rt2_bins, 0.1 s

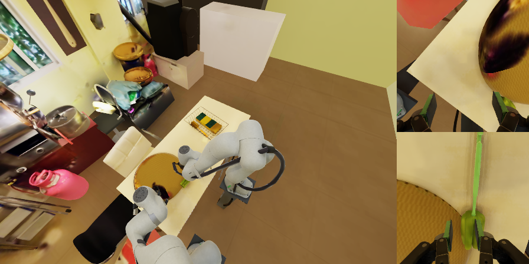R 341 -116 76, -4 8 -100, -100 7 4, 38. L 341 174 181, -2 0 -100, 72 -69 -1, 88. Camera 63 148 1184, 31 -48 -82, -85 -53 0

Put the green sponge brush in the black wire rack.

0 126 127 128 127 129 126 145 128 131 128 129 128 127 0
